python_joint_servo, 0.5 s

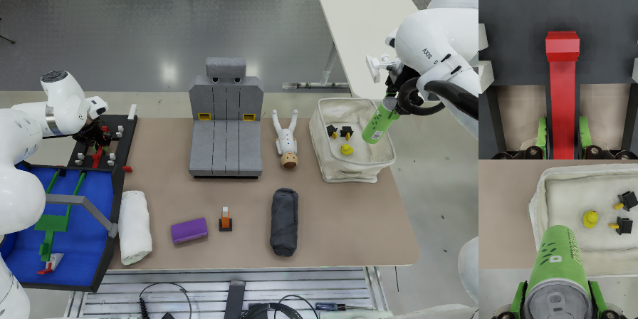R joints 12 -3 -13 -93 -2 90 -91, 534 -438 336, 0 1 -100, 100 1 0, 55. L joints 5 23 3 -106 -1 129 9, 632 484 15, 0 0 -100, -2 -100 0, 27. Camera 0 2 897, 55 -3 -83, -2 -100 3
right.servo_j([0.202, -0.059, -0.227, -1.622, -0.031, 1.571, -1.589])
right.gripper.move(0.055)
left.servo_j([0.081, 0.393, 0.054, -1.853, -0.025, 2.249, 0.152])
left.gripper.move(0.027)

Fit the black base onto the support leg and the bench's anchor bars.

right.servo_j([0.173, 0.000, -0.257, -1.691, -0.019, 1.699, -1.637])
right.gripper.move(0.015)
left.servo_j([0.076, 0.324, 0.060, -1.807, -0.022, 2.133, 0.150])
left.gripper.move(0.000)
